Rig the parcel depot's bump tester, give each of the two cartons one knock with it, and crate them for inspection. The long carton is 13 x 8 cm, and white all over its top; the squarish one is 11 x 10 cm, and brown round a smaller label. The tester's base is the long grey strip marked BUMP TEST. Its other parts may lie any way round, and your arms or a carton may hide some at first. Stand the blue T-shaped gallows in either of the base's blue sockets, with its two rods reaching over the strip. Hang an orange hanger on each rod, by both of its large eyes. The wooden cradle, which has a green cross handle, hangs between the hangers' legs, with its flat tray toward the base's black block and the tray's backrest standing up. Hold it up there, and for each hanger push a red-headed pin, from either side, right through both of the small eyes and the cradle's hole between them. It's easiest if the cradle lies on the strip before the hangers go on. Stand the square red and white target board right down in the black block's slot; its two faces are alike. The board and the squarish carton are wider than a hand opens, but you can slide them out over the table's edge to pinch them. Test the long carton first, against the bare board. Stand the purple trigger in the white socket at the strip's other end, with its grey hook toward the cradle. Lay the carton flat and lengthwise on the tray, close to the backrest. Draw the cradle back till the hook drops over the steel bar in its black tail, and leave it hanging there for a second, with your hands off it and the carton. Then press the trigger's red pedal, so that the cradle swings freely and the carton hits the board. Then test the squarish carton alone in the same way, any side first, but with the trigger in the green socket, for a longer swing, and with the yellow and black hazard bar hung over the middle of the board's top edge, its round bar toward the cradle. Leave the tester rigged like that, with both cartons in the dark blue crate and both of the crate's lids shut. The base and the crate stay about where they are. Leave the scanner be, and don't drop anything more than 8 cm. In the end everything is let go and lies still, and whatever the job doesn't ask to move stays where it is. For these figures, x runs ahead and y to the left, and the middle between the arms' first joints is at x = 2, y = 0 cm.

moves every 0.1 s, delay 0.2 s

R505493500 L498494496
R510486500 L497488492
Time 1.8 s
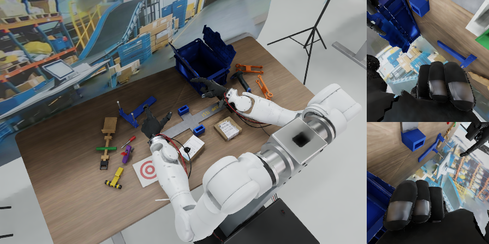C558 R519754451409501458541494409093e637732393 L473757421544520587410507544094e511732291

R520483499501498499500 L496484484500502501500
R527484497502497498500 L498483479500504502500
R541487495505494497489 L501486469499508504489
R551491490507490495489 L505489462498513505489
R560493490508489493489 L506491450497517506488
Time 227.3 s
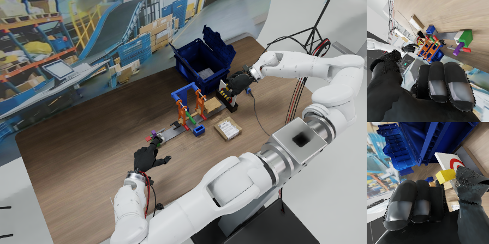C558 R561757465474587542586502551034e663685425 L481740365584532544456492590064e473671268

hold
R500497500
R501495499
R502482496
R503470494
R502464495
R502464494
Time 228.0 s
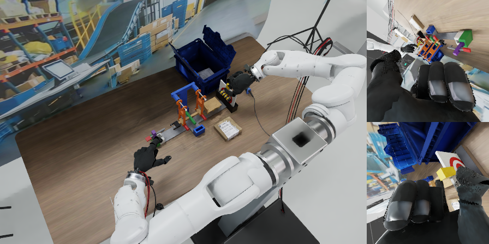C558 R562755464474587541586501551034e664684425 L481740365584532544456492590064e473671268

R501477497
R499491500
hold
hold
hold
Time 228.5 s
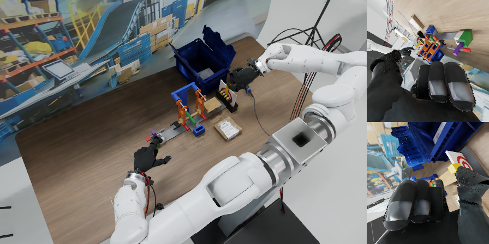C558 R563743462474587542586501551034e669679422 L481740365584532544456492590064e473671268

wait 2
R501501495498503499500
R503503491497505499500
R507508480493509497509
R510512471490514496509
R512515461487517495513
R514518457485520494510
R513518457485520494512
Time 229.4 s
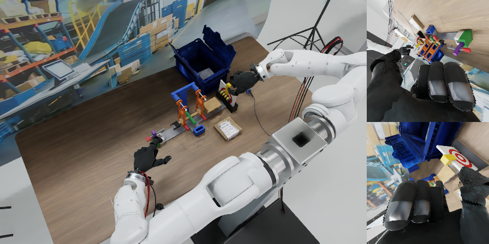C558 R566745454485592535594503533045e672677420 L481740365584532544456492590064e473671268

R511517459486519494509
R507517466486520494509
R504517471485520494506
R499516478485520495506
R495516483486520495500
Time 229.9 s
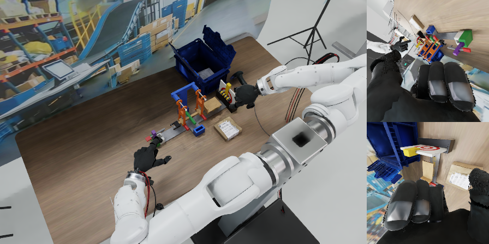C558 R571753437503599514600497497061e675675417 L481740365584532544456492590064e473671268

R491516490486521495500
R487516495485521495500
R485516501486521494500
R483515505487521495500e477531507
R483513506488519496500e480528504
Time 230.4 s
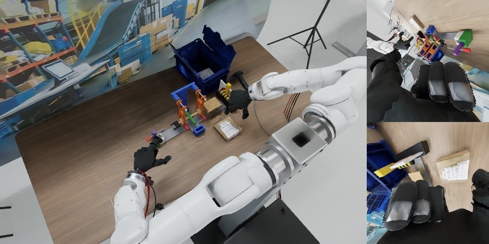C558 R567762429513597479588479458066e668684421 L481740365584532544456492590064e473671268

R486514505489517496500
R490514504493512497500
R494515503495508498500
R498515501497504499500
R500515501
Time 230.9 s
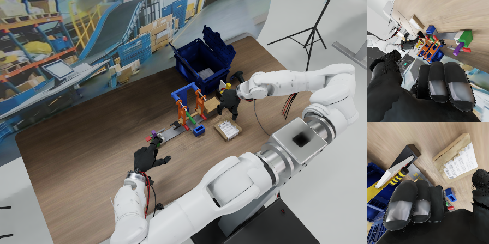C558 R560769431511590458572464440066e659695424 L481740365584532544456492590064e473671268

R501509500
R501504499
hold
hold
hold
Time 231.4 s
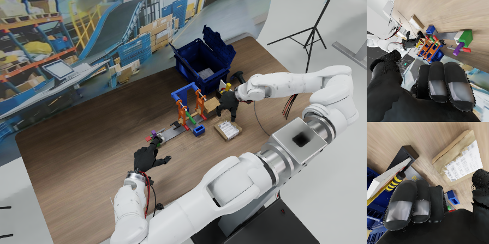C558 R560773432510589457570462439066e657698424 L481740365584532544456492590064e473671268

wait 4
R501514500
R501528499
R503529497
R503523497
R502516499
R502513499
R504506496
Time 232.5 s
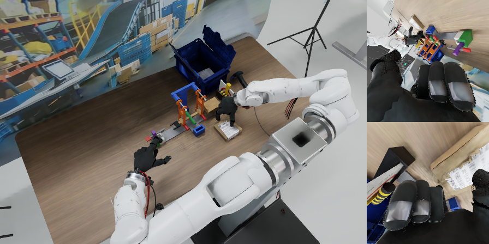C558 R560784431510590457570463439066e655701422 L481740365584532544456492590064e473671268

R507502492
R512500486
R517500481
R519500478
R519500477
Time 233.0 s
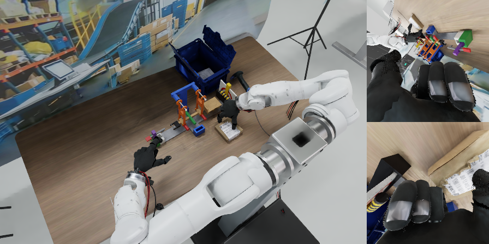C558 R564786428510590457570463439067e658701421 L481740365584532544456492590064e473671268

R519500477
R519500477
R519500477
R519500477e515493490
R519500477e514493490
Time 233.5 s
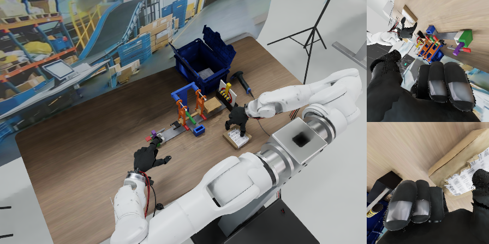C558 R573786417510590457570463439067e665696418 L481740365584532544456492590064e473671268

R519499478
R519499479
R519500477
R519500477
R519500477
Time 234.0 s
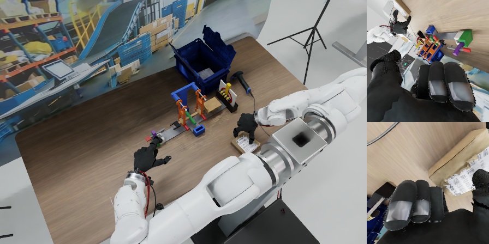C558 R583786407510590457570463439067e672692414 L481740365584532544456492590064e473671268

R515500483
R510500488
R502492497
R497485502
R495468505
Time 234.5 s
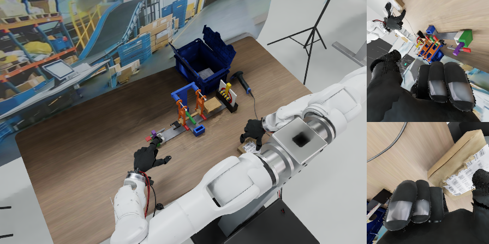C558 R589786399510590457570463439067e675688413 L481740365584532544456492590064e473671268

R496454504
R496468503
R497489502
hold
hold
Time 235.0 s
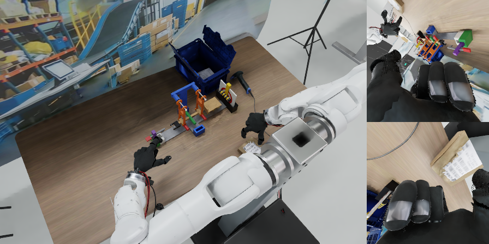C558 R588773400510589456570462439067e678679413 L481740365584532544456492590064e473671268

R503499501499502501500
R506499501497506502500
R513500501493512504493
R519501501490517505493
R525502503489520505492
R526502502488521506495
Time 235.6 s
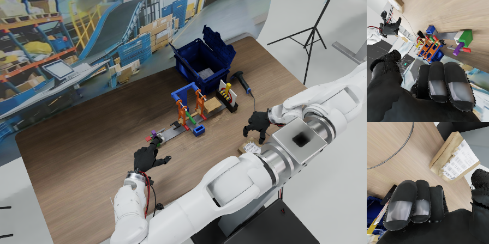C558 R590772400501587450566462435065e679675412 L481740365584532544456492590064e473671268

R528503502487522506500
R527503502487522506500
R528503501487521506500
R527502501487522506500
R527503501487522506500
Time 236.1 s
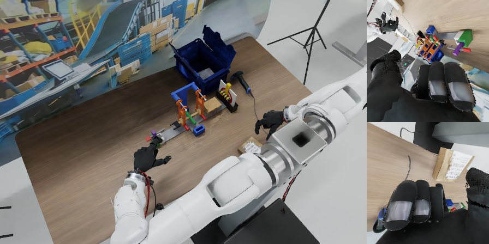C558 R601772401468571438543452423056e682661409 L481740365584532544456492590064e473671268

R525502499487522507500
R523503498487522506500
R521503496487522506500
R516503493487522507500
R512503489486521507500
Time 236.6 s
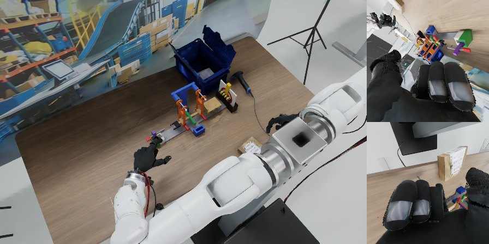C558 R613772402430547446516436425056e682657408 L481740365584532544456492590064e473671268

R508503487486521507500
R506503486487522507500
R501503482486522507500
R498503480486521507500
R494503478486521508500
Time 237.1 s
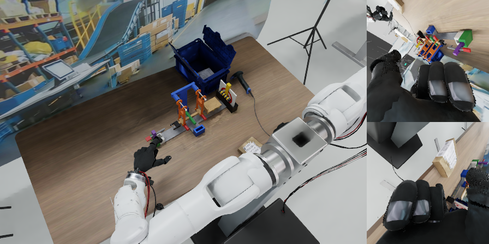C558 R617773397407524471498420440056e682663409 L481740365584532544456492590064e473671268

R493504477486522508500
R492506476486522508500
R492507476486522508500
R492511477486522508500
R492514477486521507500
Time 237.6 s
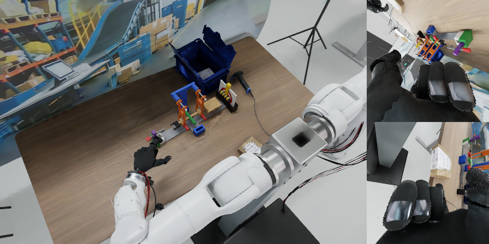C558 R614775387401507509491407464056e681677408 L481740365584532544456492590064e473671268

R492520477487520507500e499539479
R492524478488520507500e498539473
R494524483490517506500
R494522487492514505500
R492515495495509503500
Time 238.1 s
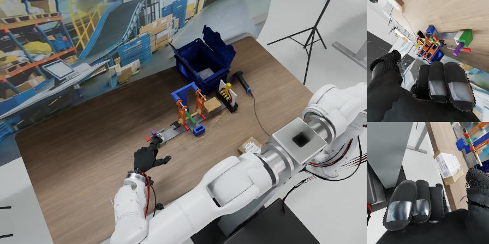C558 R610784377411500545495401490056e680696400 L481740365584532544456492590064e473671268

R489509499497505503500e502508485
R488504506499503502500e505501487
R490501507
R494499505
R497499502
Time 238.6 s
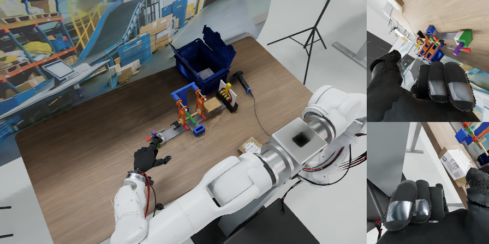C558 R606790375417500555499400498056e679704393 L481740365584532544456492590064e473671268

hold
hold
R489500508
R479499515499500500500
R476498518
R478497516
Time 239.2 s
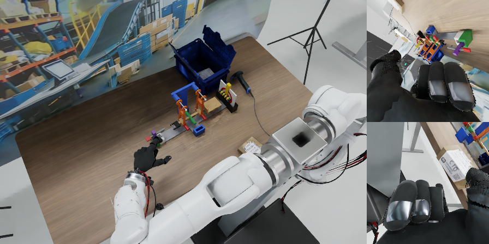C558 R602790377417501556498400499056e679704393 L481740365584532544456492590064e473671268

R483499512e502500495
R486499510e503500493
R495499505499500500460
R498499501499500500460
R500499500500500500486
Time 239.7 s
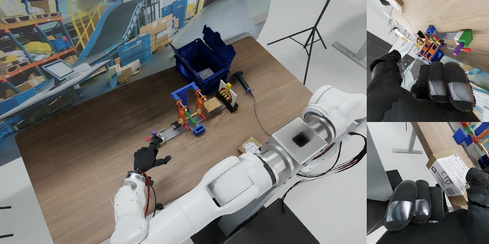C558 R594790384417501556498400499056e678705393 L481740365584532544456492590064e473671268

R500500500500500500493
R500500500500500500493
R500500500500500500493
R500486500
R500472500
R500466499
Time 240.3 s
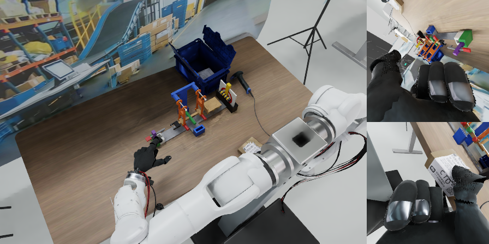C558 R593789384417501556498400499024e678704394 L481740365584532544456492590064e473671268

R500467498
R500481498e506489499
R500494498e504496496
hold
hold
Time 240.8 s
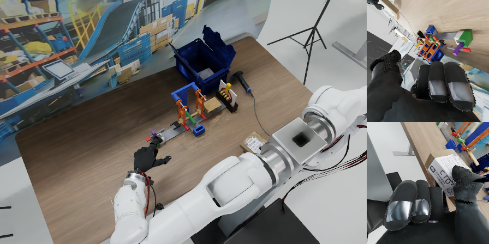C558 R593776384417501555498400500024e681697396 L481740365584532544456492590064e473671268

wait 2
R494496507
R489493514500501500490
R477484532500503501490
R468478544499503502490
R461471554500503504490
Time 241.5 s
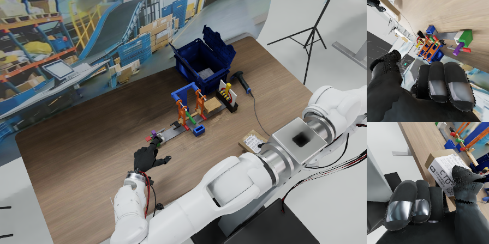C558 R591774388417503556497400501024e681697397 L481740365584532544456492590064e473671268

R460470556501504503490
R458470557501504503490e491508509
R457470556501503504490
R459472557501504504490
R459474558501504503490
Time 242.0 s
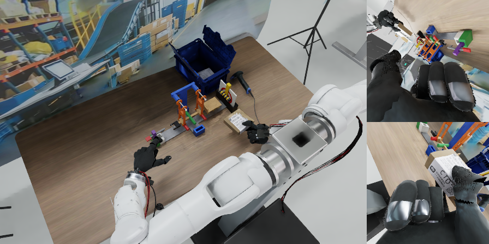C558 R572763413421503561500400504024e677698404 L481740365584532544456492590064e473671268

R464486553502503502490
R469497547502503502490
R477515537
R480524532
R489530521e485519494
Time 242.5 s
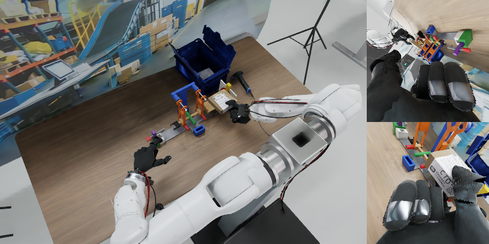C558 R555757435423500564503400504024e667707408 L481740365584532544456492590064e473671268

R495530512e490516491
R500526505
R501520502
R501511499499500500504
R501505499
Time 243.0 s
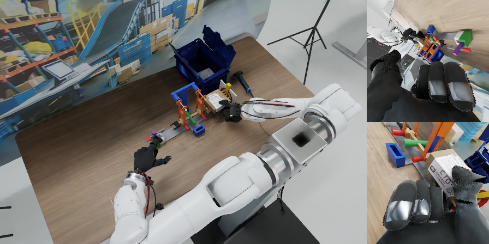C558 R549770445424499565504400503024e660715406 L481740365584532544456492590064e473671268

R501502500500500500490
hold
R501501500500500499504
R501502500
R501501500500500500490
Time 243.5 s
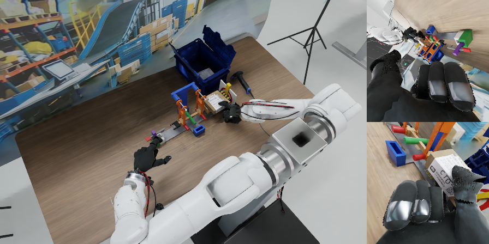C558 R549771445424499565504400504024e660716405 L481740365584532544456492590064e473671268

hold
R500500500500500500504
hold
hold
R499502498500500500490
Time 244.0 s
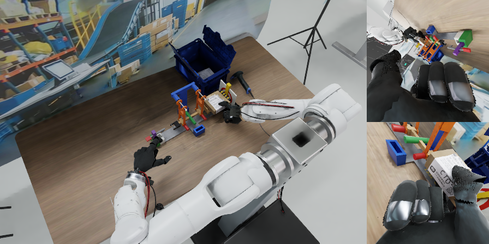C558 R549772445424499565504400504024e660716405 L481740365584532544456492590064e473671268

R497504497
R497504497499500501504
R498503498
R500504499
R500504500
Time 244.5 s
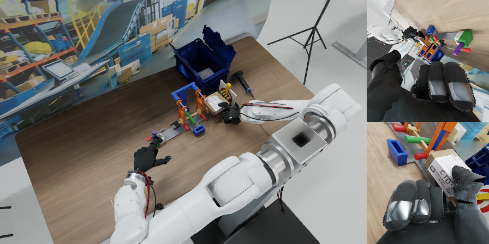C558 R548773444424499565505400504024e659717405 L481740365584532544456492590064e473671268

R500504500
R499504499
R499504499
R500503499
R500502499
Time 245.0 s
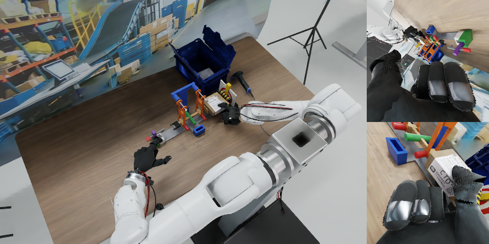C558 R548774444424499565505400504024e659717405 L481740365584532544456492590064e473671268

hold
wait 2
R500501500500500500531
R500501500500500500531
R500500500500500500516
hold
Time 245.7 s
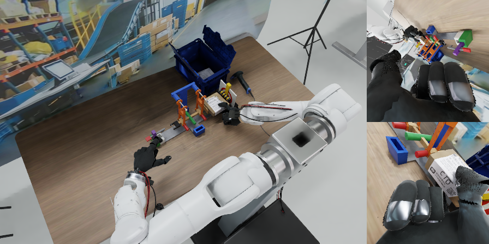C558 R548775444424499565505400504040e658717405 L481740365584532544456492590064e473671268

hold
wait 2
R502500498
R504500497
R513500488
R522500481
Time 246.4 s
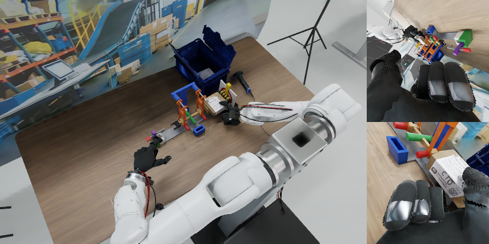C558 R549775443424499565505400504049e659717404 L481740365584532544456492590064e473671268

R525502476
R525501476
R515501484
R505501494
hold
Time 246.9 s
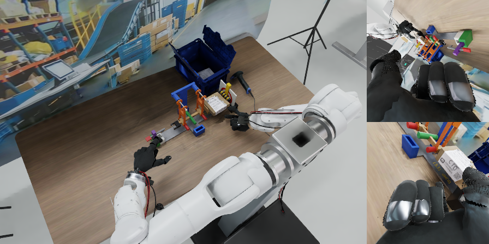C558 R559775435424499565505400504049e667712402 L481740365584532544456492590064e473671268

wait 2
L502502503501502503500
L505503506502503506500
L509505514505505513494
L513507519506507518494
L517507524508509520489
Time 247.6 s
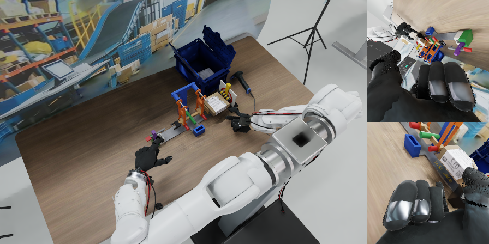C558 R559775434424499565505400504049e668711402 L482742366583538541461487591064e473673268

L518508526509510522492
L519507528509510523489
L519507527509510523492
L519507527509510522491
L520509527509510522494
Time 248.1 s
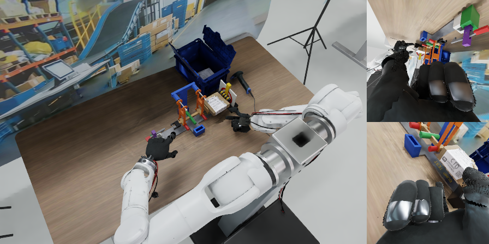C558 R559775434424499565505400504049e668711402 L491748378568565534488464593045e473682272

L520508527509510523493
L520508527509510523500
L520507527509510523500
L521508527508510523500
L522508526508511522496
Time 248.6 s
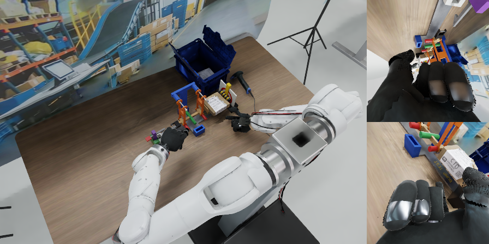C558 R559775434424499565505400504049e668711402 L500755390540585535524453585031e473692278

L522508526509511522495
L521509526509510523500
L522509526508510522500
L523509526508510522500
L522509526508510522500
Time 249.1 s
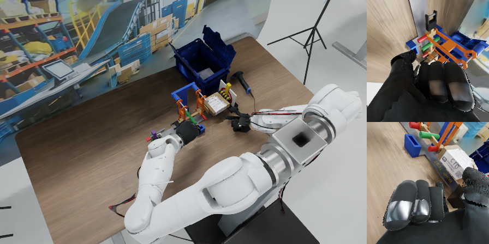C558 R559775434424499565505400504049e668711402 L509761402511590542556460572026e474701287

L520508522507510519500
L517507519506508517500
L510509516504505512500
L507510513502504507500
L500512511501501503500
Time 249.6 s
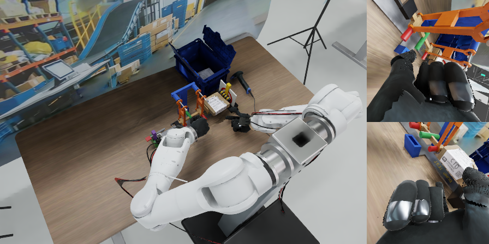C558 R559775434424499565505400504049e668711402 L519767414484582555580479556026e476708299

L499511509
L498507505
L499502502
hold
hold
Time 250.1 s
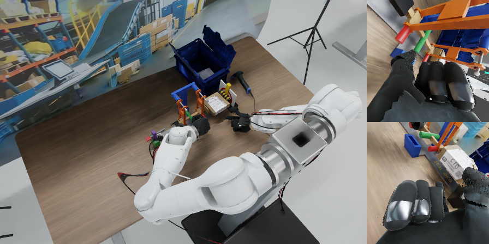C558 R559775434424499565505400504049e668711402 L519771418482581556582481554026e478711305

hold
L497512509500500501500
L494525517499500502500
L495524516
L496517512
L498509506500500500476
L499503502500500500476
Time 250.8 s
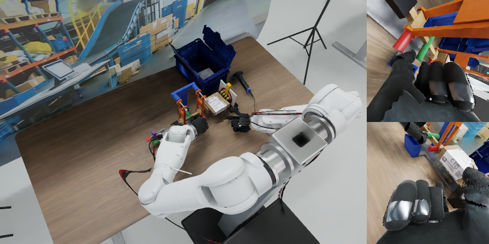C558 R559775434424499565505400504049e668711402 L518779424480581556583483554026e480713310

L500500501500500500490
L499500500500500500490
L499500500500500500490
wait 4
L497499498
L495498497
L494498496501500499490
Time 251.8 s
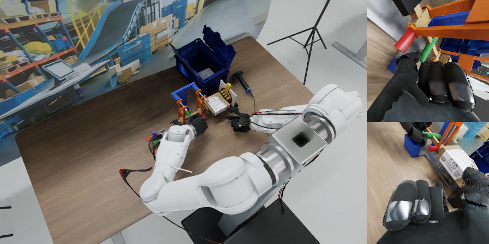C558 R559775434424499565505400504049e668711402 L517780425480581555583483554014e481714312

L494498496
L494498495
L494499495
L495499495501500499490
L495498496
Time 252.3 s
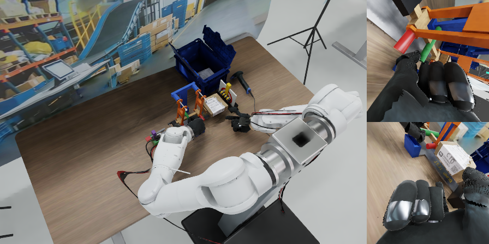C558 R559775434424499565505400504049e668711402 L514780422481581556583482554014e480713309

L494498496
L494498495500500499490
L494498495
L494499496501499499490
L494498496
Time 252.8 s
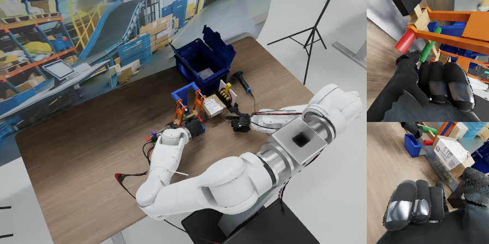C558 R559775434424499565505400504049e668711402 L511779420482580557583481553014e479712307

L495498495
L494498495
L494498496
L494498496
L494497496
